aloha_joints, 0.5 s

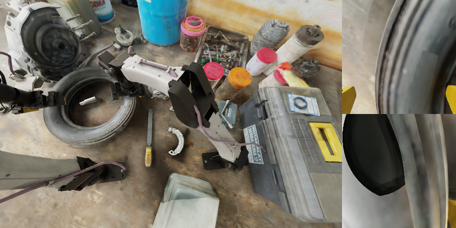R joints 49 144 125 -58 -4 39, 341 157 32, 10 23 -97, 20 -96 -20, 94. L joints 38 102 71 -48 4 27, 291 482 79, 19 7 -98, 19 -98 -3, 94. Camera 44 1 542, 34 -8 -94, -10 -99 5
[0.668, 1.782, 1.239, -0.834, 0.076, 0.477, 0.99, 0.863, 2.515, 2.187, -1.008, -0.061, 0.687, 1.00]

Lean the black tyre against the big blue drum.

[0.652, 1.794, 1.262, -0.920, 0.067, 0.470, 1.00, 0.864, 2.507, 2.177, -1.001, -0.061, 0.688, 1.00]
